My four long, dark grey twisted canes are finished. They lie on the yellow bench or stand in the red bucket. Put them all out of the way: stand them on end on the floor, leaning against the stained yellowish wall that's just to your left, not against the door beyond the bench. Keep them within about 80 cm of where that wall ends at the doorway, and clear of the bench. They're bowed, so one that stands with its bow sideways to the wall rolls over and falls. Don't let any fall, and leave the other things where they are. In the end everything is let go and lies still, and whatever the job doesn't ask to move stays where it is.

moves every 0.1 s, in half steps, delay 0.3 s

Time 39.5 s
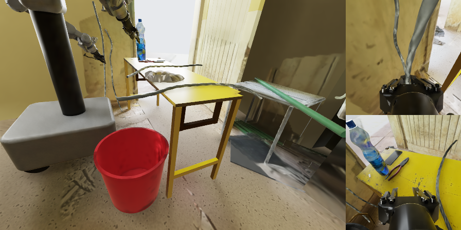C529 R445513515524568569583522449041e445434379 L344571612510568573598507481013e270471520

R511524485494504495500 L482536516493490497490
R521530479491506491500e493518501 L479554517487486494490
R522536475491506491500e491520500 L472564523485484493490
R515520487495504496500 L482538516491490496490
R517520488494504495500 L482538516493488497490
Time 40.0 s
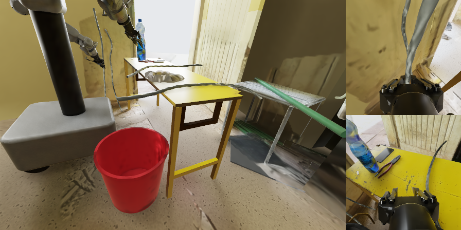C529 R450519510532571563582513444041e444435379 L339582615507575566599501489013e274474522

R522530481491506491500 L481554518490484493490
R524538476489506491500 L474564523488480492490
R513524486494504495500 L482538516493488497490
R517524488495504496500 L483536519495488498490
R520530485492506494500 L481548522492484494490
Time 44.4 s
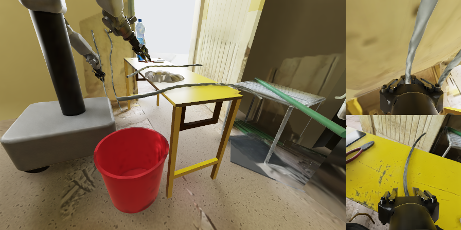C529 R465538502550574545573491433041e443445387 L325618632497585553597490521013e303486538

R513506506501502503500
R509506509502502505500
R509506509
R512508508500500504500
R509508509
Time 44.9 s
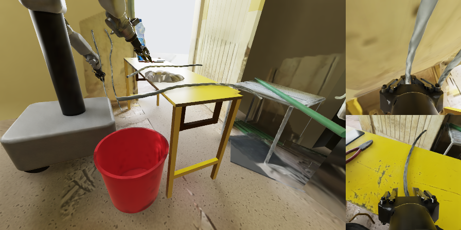C529 R467540504548576545573494432041e444446389 L325618632497585553597490521013e304486538

R512504508
R509506509
R509506509
R509506509
R509508509
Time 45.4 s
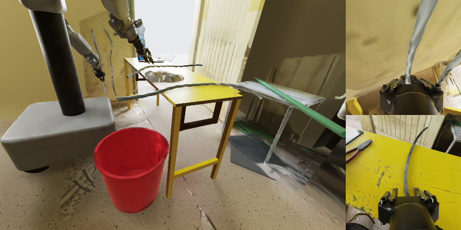C529 R469542506546576545573496432041e444446390 L325618632497585553597490521013e304486538

R509506509
R509506509
R509508509
R510508507
R508506506
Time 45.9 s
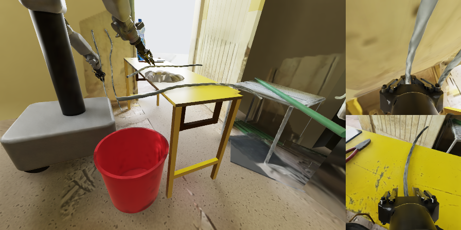C529 R471545507546576545573496432041e444447392 L325618632497585553597490521013e304486538

R506506507
R504506506
R504506506
R504508506
R504508506
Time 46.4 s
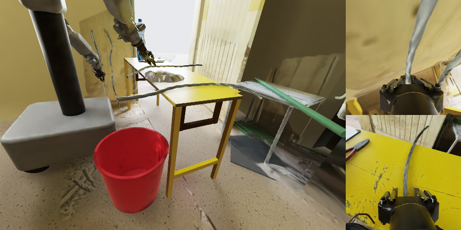C529 R473546509546576545573496432041e444448394 L325618632497585553597490521013e304486538

R505508504
R505508504
R504508506
R504508506
R501502503
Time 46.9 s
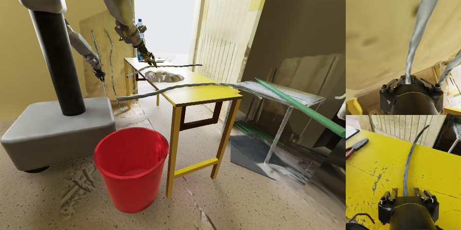C529 R474548510546576545573496432041e444449396 L325618632497585553597490521013e304486538

R499498502
hold
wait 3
R500498500502500501482 L498500499500500500530
R500498500502500501482 L498500499500500500530
R500498500500500500487 L498500499500500500524
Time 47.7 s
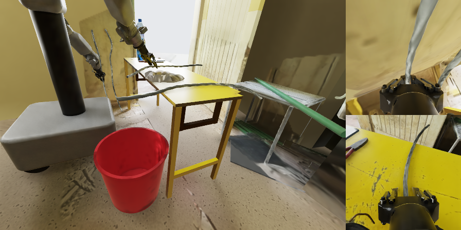C529 R474549510546576545573496432041e444449396 L325618632497585553597490521013e304486538

L498500499500500500508
hold
hold
hold
hold
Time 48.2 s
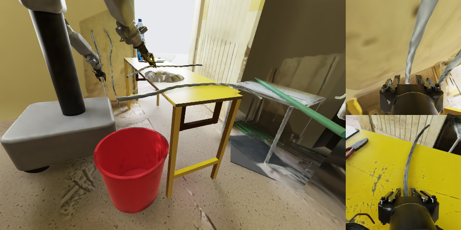C529 R474549510546576545573496432024e444449396 L325618632497585553597490521041e303486538

R500500500500500500477
R500500500500500500477
R500500500500500500487
R500500500500500500488
R500500500500500500489
R500500500500500500489
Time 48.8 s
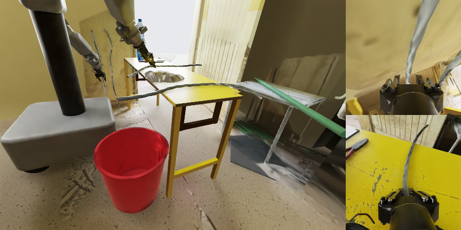C529 R474548510546576545573496432013e445449396 L325618632497585553597490521041e301485536

L500482489
L501464478
R499486502 L506450468502504501500
R499474502 L509440465505506502500
R500466504504500502490 L511440466507506503500
R492442523511494505490 L517428462509508504500
R481420537517490510490 L522414457514510504500
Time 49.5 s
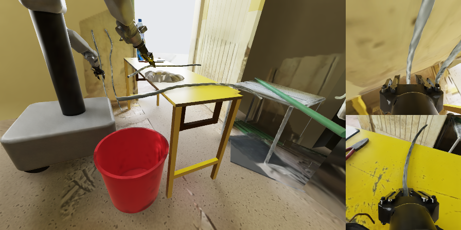C529 R474546511545577546574497432013e445447395 L325608625496584554598491520041e291483529

R479406547521488512490 L527406455515512505500
R477408547521488512490 L532408453515514505500
R473410545523488512490e495486472 L539408458518516504500e446464474
R471410546523488512490e493492473 L539410458518514504500e451464482
R470414543522488514490 L542410460520516505500
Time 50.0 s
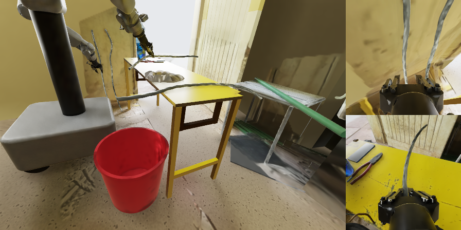C529 R469528519534573559578512439013e446442390 L329588616497577564599495511041e278478518

R467414544522488514490 L546410461521516503500
R471412544522488514490 L547412460521516503500
R469414545522488514490 L550412463523516502500
R467416544522488514490 L551414466524514500500e477478503
R464418545521488516490e497508501 L551418466522514499500e481480509
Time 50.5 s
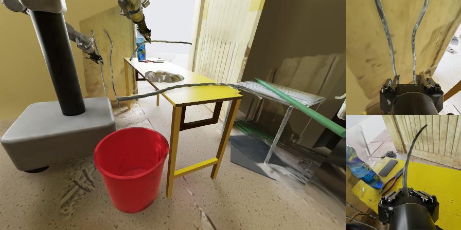C529 R459504532515562577581537455013e446439386 L339562607504561579600498496041e267470512

R462420546519490515490e499512508 L556416468525516498500
R456422548519490517490 L555416470526514496500
R450424548517490516490 L555420470526514496500
R454422549515492516490 L555418474527514494500e497496507
R447426551512492517490 L555420474527512494500e501500513
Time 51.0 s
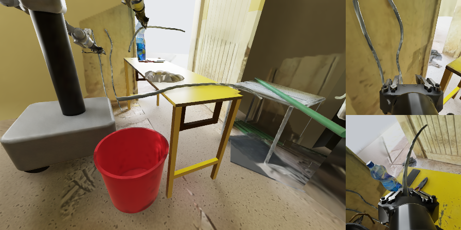C529 R449485543499548587578555471013e447439388 L352539601515539591599500483041e264466512

R442430551510492518490 L559418476527514493500
R439436552508492517490 L564418479528514491500
R437438553505494518490 L561418481528512491500
R442450546500496515490 L555430485525508489500
R447460540499496513490 L547440488522506490500
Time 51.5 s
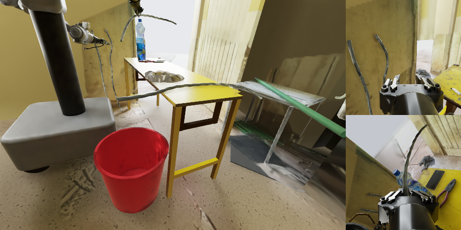C529 R434468556486540591569570481013e449440397 L366517595528513595596500472041e265467512

R454466534497496512490 L542448490519506493500e518516519
R454472534494496513490 L542450490519506493500e519516522
R452474538492498512490 L546442490522506490500
R453480536492498512490 L544448491520506489500
R449484534492496514490 L543450493518504490500
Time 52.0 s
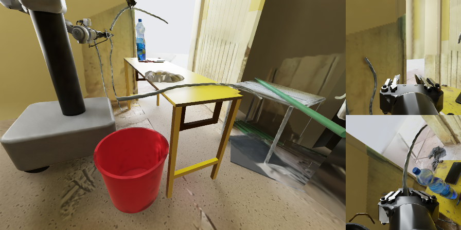C529 R420459566477541588560577480013e451441411 L378501593534491594594499466041e269471513

R450490537487498514490 L544446496518504489500
R450490537487498514490 L545446494518504489500
R451492535489496515490 L543448497518502489500
R460500530487496514490 L540450498517502488500
R466502526488498512490 L537456501516500490500
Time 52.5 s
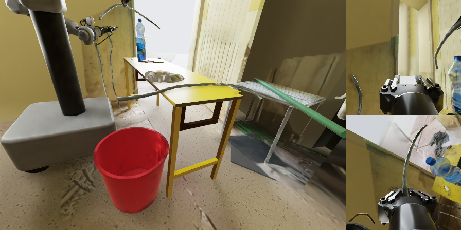C529 R407457574469546583551582474013e452441424 L387488591536474590592496462041e275476515

R478500521492498507490 L527468499512500492500
R482502516495498506490 L523476504508500493500
R485504513495498506490 L519480506508500493500
R483504512495498506490 L517480506507500494500
R489504510498500505490 L513486506504498495500
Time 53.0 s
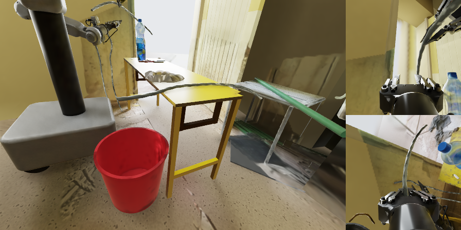C529 R397457580461550578543584468013e450440436 L395477592533459585592493461041e284482516

R491504509498500504490 L511486505504498495500
R490504507496498505490 L511488505e513506515
R489504506496498505490 L508488506503500497500e510504516
R492504507 L511488505506500496500
R495502506498500504490 L510490502
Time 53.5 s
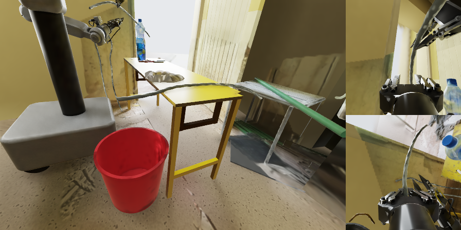C529 R394458582458550576540585466013e449440439 L398474593531455584592491461041e287484518

R497502503 L505496502
hold
hold
hold
L512480527
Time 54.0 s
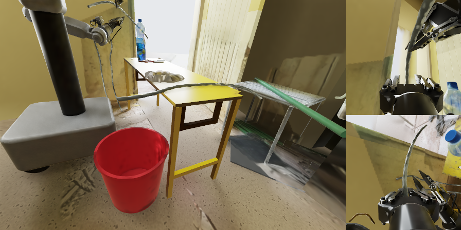C529 R393458583457550575539585465013e449440441 L399472593530453583592490461041e290484520

L521464551504500502500
L520452557506500501500
L519460550504500502500
L513470534
L508478521
L505492509500500500481
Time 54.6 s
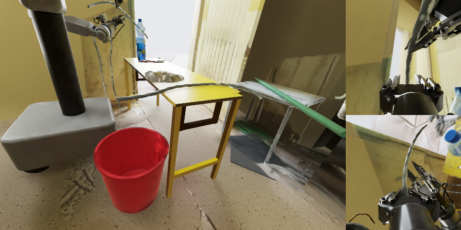C529 R393458583457550575539585465013e449440441 L404465605531452582592493461041e292484526

L501496503500500500481
L500498500500500500487
hold
hold
hold
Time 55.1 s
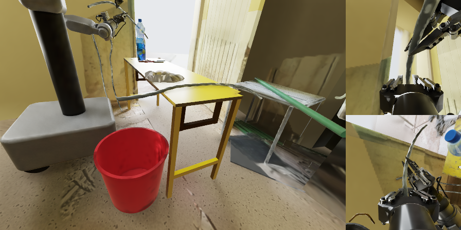C529 R393458583457550575539585465013e449440441 L404463606531452582592493461024e293484528

hold
L500500500500500500477
L500500500500500500477
L500500500500500500487
L500500500500500500489
L500500500500500500489
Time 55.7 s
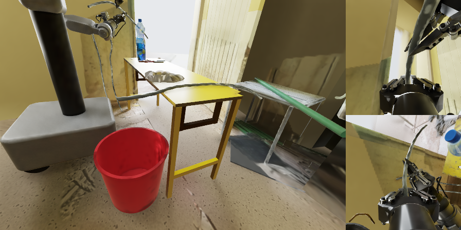C529 R393458583457550575539585465013e449440441 L404463606531452582592493461013e293484528

L500500500500500500489
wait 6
R500500500500500500530 L500502500
R500500500501500498530
R498500499501500498524
R496500498500500500508
R508490482 L487520501498500504490
R518478464 L474538499495498506490
R525476465507496490500 L462556501491496511490
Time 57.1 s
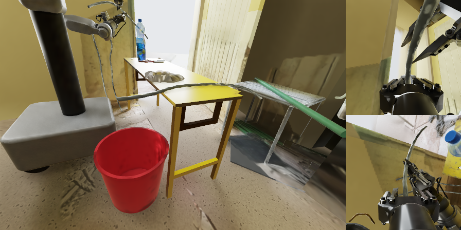C529 R393457582457550575539585465041e450440439 L404464606531452582592493461013e291484528

R515480472515490482500 L458560501488496512490
R511486474515490482500 L453562501485496513490
R507492484509494491500 L471536500492498507490
R507492484509494489500 L472534498492498507490
R514490478514490484500 L465548500489496510490
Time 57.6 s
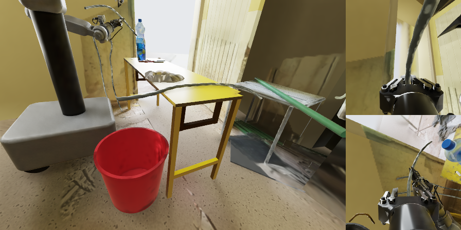C529 R397453575458548577548584474041e452438432 L395477606533463587593497464013e285481525

R518490471515490482500e517470457 L457560498485494513490
R510494483509496489500e517462472 L474534499492496507490
R509498480508494488500 L472534498490496507490
R513498471510490483500 L462550501485494509490
R524498467513490482500 L455562497484494510490
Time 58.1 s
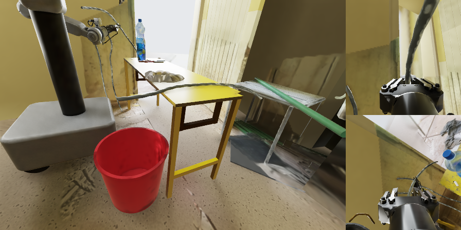C529 R401451571459545579558580485041e454435425 L388487606533472590594501467013e279478523

R511498481507492490500e512462473 L474534499490498507490
R512500479507494490500e514452473 L472536498489496506490
R521500472511490481500 L463546499486494507490
R527504464511490481500 L455560497483494508490
R512500479505494489500e507462475 L472536498491496505490
